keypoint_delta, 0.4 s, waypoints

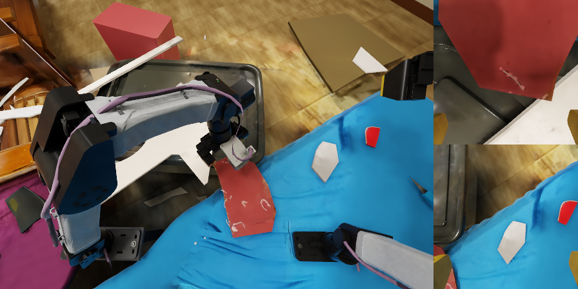R 356 249 219, 1 87 49, 100 0 -2, 94. L 25 516 206, 15 98 -14, -78 3 -63, 94. Camera 574, 0 91 40, 100 0 0

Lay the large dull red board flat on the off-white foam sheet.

L499510497492495493496504489
